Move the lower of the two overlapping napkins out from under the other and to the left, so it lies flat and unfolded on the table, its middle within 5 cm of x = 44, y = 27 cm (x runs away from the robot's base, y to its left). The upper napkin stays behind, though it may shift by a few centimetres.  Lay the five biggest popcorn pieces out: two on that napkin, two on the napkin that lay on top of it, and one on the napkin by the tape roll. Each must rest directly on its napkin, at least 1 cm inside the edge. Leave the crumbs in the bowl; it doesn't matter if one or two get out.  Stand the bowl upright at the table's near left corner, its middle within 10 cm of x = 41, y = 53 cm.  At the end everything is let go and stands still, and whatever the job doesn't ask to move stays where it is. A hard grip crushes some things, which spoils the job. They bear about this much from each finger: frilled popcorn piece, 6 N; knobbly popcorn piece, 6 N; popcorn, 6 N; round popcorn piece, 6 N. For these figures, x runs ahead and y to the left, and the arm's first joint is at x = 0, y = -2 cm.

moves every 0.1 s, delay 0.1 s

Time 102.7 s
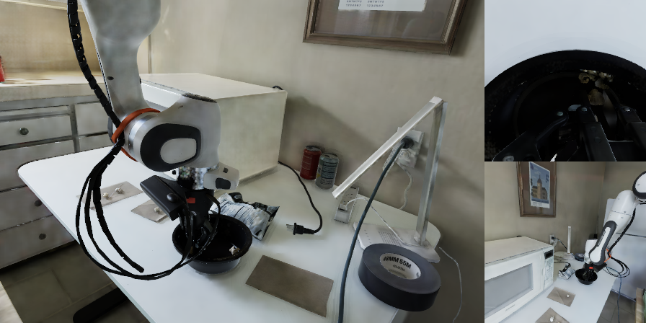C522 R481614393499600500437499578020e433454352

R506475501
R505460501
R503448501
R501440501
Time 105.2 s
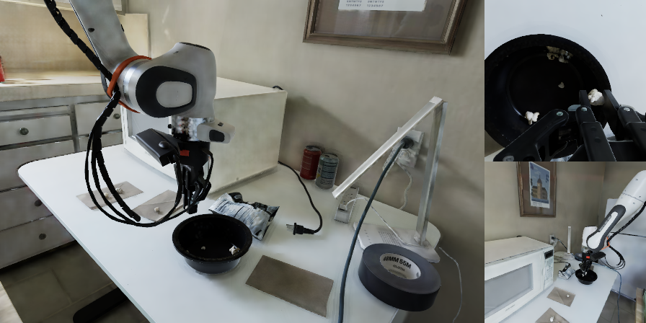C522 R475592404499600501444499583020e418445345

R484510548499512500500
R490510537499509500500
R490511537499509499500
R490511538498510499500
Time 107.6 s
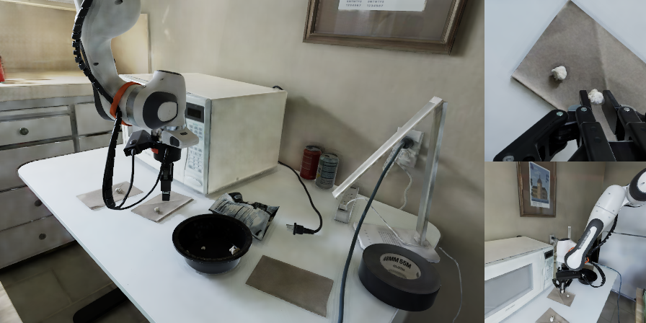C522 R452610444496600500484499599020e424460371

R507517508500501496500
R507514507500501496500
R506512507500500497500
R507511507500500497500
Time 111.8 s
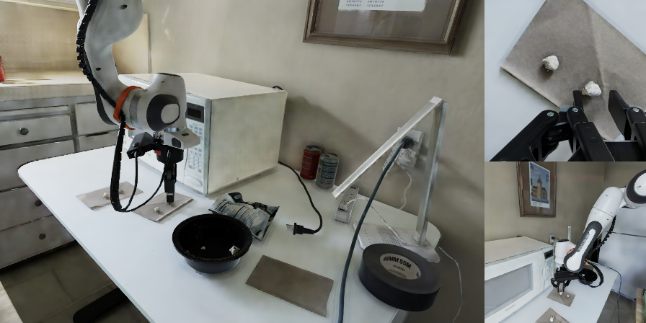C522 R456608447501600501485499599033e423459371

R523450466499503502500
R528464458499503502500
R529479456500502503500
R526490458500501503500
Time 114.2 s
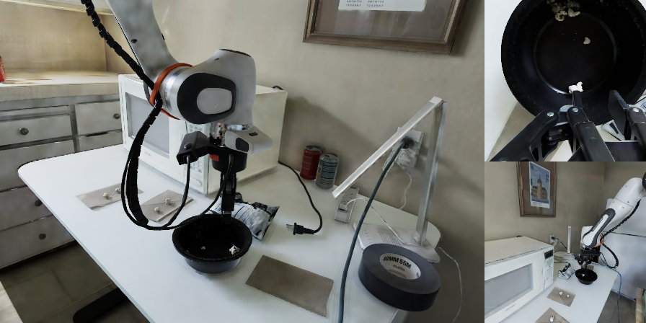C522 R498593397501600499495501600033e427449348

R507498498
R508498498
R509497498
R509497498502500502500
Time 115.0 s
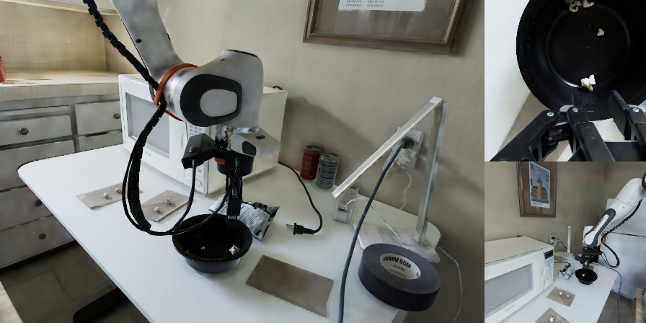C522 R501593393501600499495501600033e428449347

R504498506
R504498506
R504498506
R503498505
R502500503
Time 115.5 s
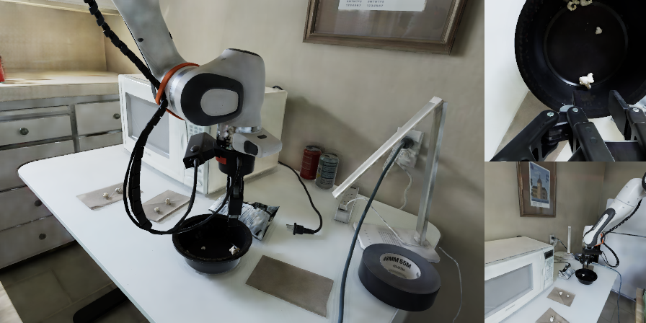C522 R501592394500600501495499600033e428449347

R501501502
R500503501
R500503501
R500503501
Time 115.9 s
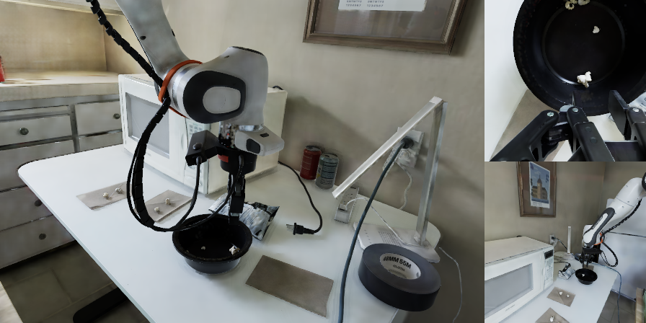C522 R501592395500600501495499600033e428449347

R500503501
R501502501
hold
hold
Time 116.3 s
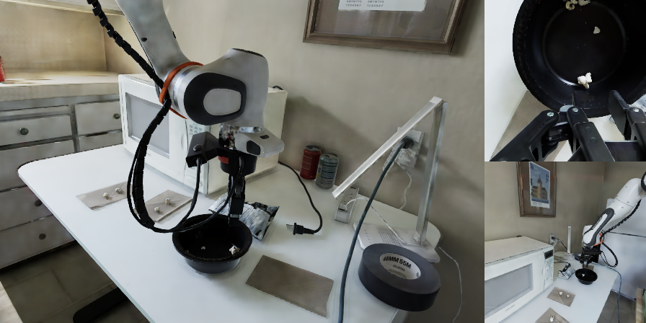C522 R501593395499600501495499600033e429449347

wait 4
R499508499
R498516500
R498527500
R499536501
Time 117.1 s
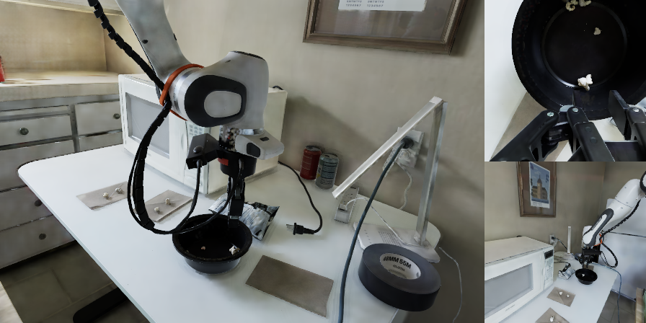C522 R501595395498600500494500600033e430451348

R500539501
R500539501
R502533501
R503528502
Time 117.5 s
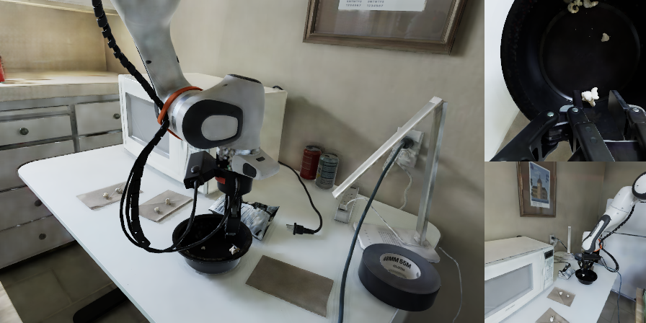C522 R500606394498600500494500600033e435455352

R505521503
R505516504
R505512504
R505509503
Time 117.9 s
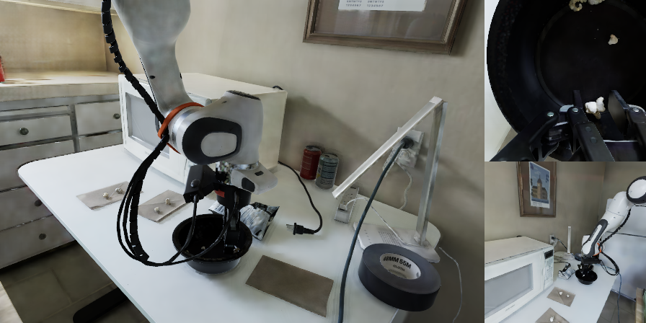C522 R500612394498600500494500600033e439458354

R504507503
R504505503
R503504503
R503503502
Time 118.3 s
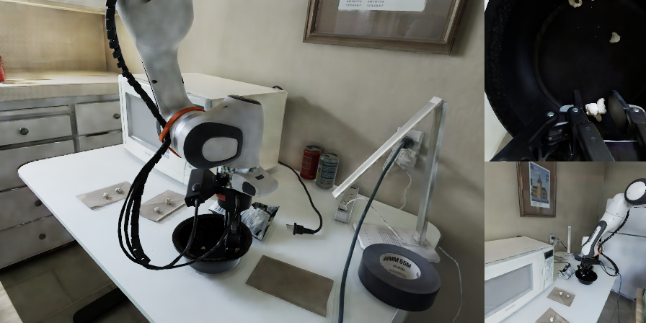C522 R501613394498600500494500600033e440460355

R503502502
R502502502
R502501502501501498488
R502501502501500498488
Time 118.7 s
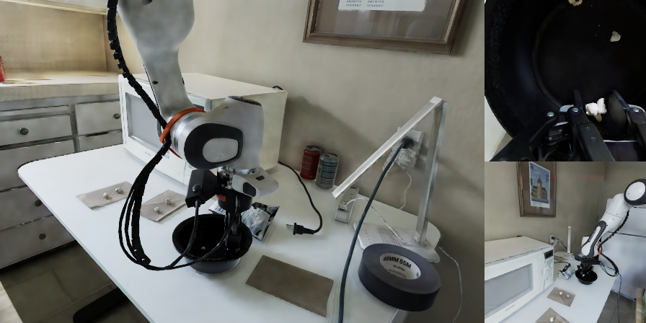C522 R501614394498600500494500600030e440460355

R501501501501500499490
hold
hold
hold
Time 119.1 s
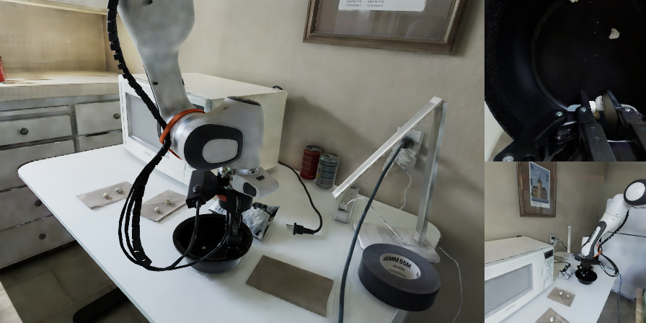C522 R502614395500600501495499600020e440460355

hold
R498501499
R498501499
R498501499
R497497499
R495494499
R493485499
R491476499
R490461499
R490447499
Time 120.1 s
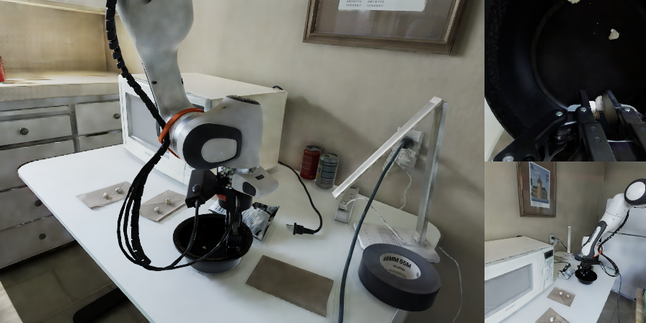C522 R502612395500600501495499600020e438458354

R489438499
R489434498
R488449497
R488467496
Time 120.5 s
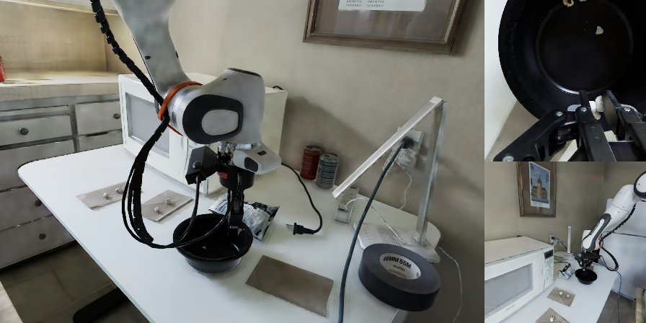C522 R502597396501600502494498600020e432452350

R488482496
R489491496
R491494497
R493493498
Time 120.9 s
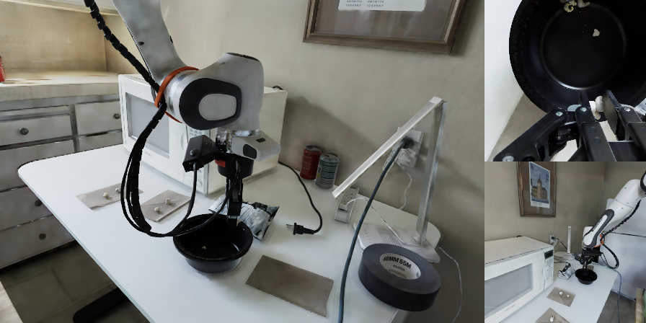C522 R500595395500600501494499600020e428449347

R495492499
R496492500
R498494500
R499497500
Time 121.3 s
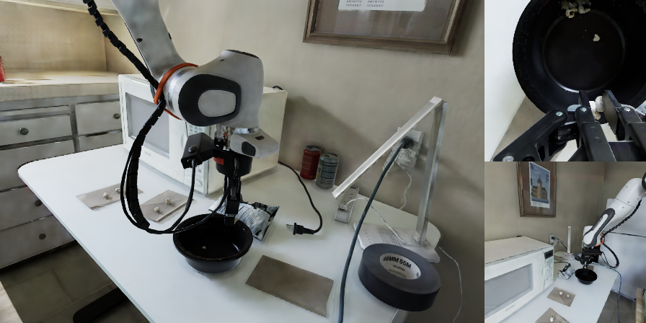C522 R499593395499600501494499600020e428449347

hold
R500502500
R500502500
R501502500
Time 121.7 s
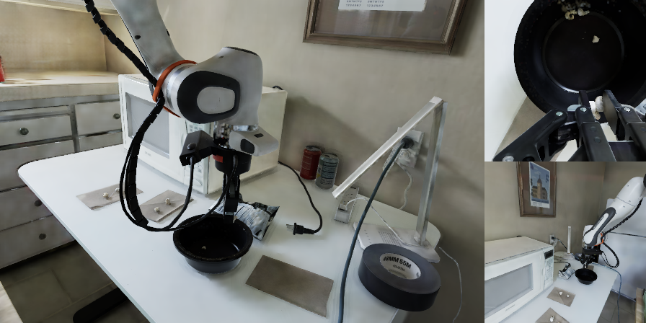C522 R498592395499600501495499600020e427448346

R502502500
R502502501
R502502501
R502502501
R502501501
R502502501
R502502501
R502501501
R502501501
R502501501
R502501501
R511502495
R521504488500498499500
R533506480500496499500
R542507473500493499500
R544508472500493500500
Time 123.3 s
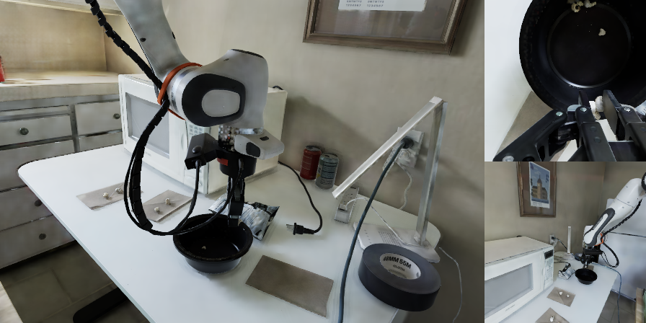C522 R504593391500600501493499600020e430450346

R544513472500492500500
R543517474500492500500
R541520476500492501500
R535527480500492501500
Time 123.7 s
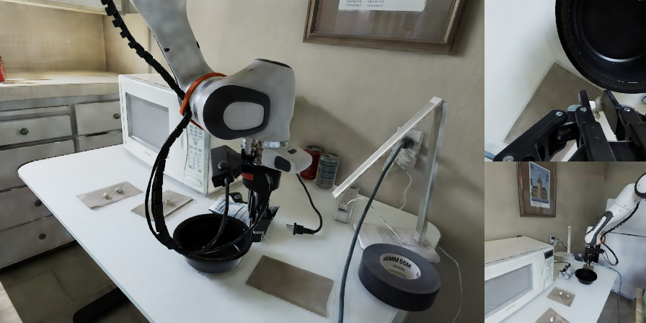C522 R516597382500600500487500599020e437454346

R528530485500492501500
R521531490501493501500
R515523495501495500500
R511520498501496500500
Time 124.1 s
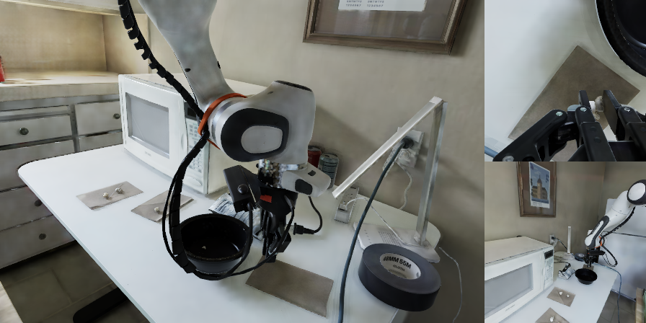C522 R522605378499600500482500598020e444459347

R509516500501496499500
R507514500501496499500
R506512500501496499500
R505509499501497500500
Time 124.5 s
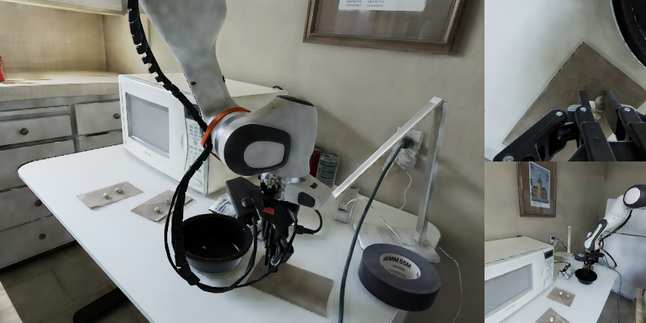C522 R523610378499600500480500598020e447462348

R505508499
R505507499
R505508499
R505509499
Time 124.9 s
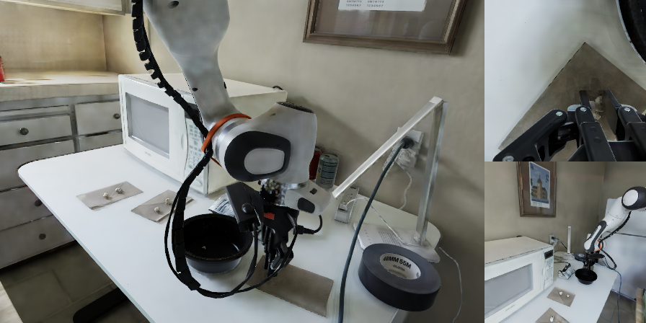C522 R523612378499600499479500598020e448464348

R505507499
R505504499
R504501499
R504500499
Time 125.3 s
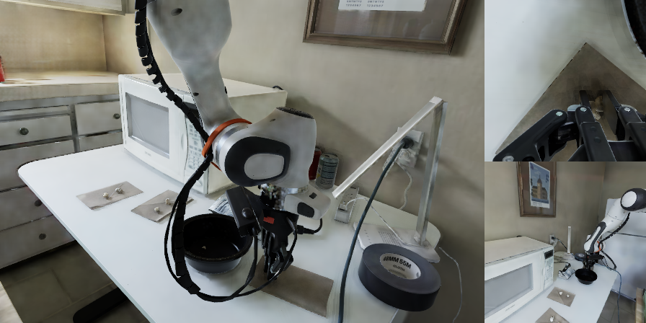C522 R524614378499600499479500598020e449465349

R503500499
hold
hold
hold
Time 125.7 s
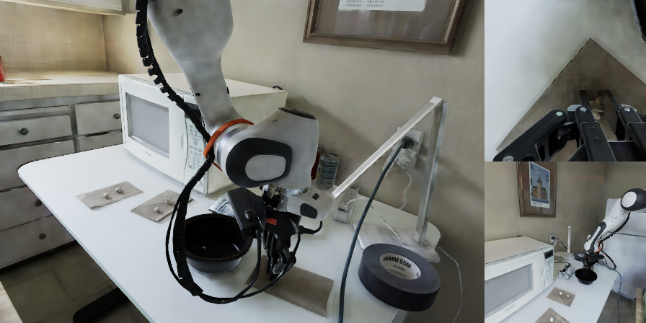C522 R525614377499600500478500597020e450465348

hold
hold
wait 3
R500500500500500500512
R500500500500500500512
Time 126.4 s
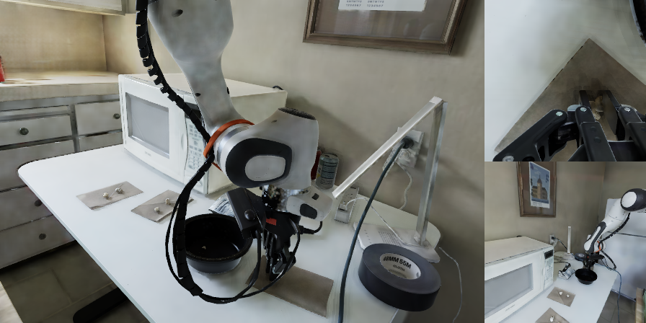C522 R524614378499600501478499597022e450465348

R500500500500500500510
hold
hold
hold
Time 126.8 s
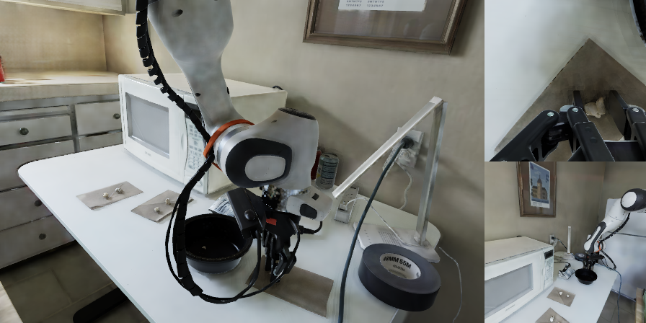C522 R525614378499600501478499597033e450465348

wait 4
R500490500
R500481500
R499473500503495501500
R496466499505490503500
R490464497507484506500
R485463495508481507500
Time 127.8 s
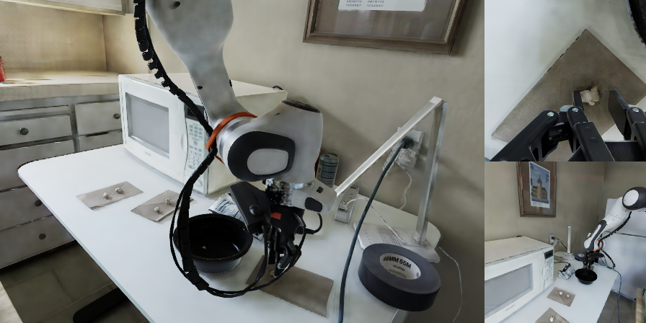C522 R526609379499600505470495595032e448463345

R480466495509480508510
R476469496509479508510
R471473497509478508508
R468476498509478508500
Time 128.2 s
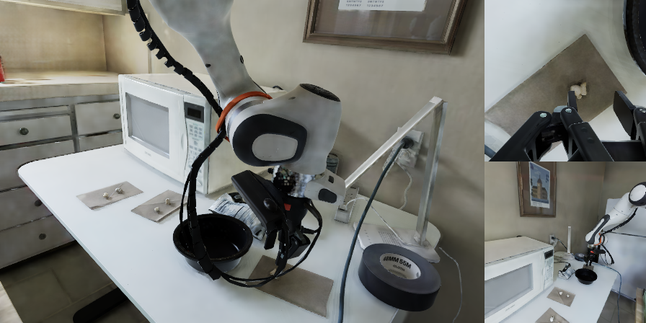C522 R523601379490598514452482586042e447459339

R467480497508480507500
R468484496507482506500
R470487495505485505500
R474489495503489504500
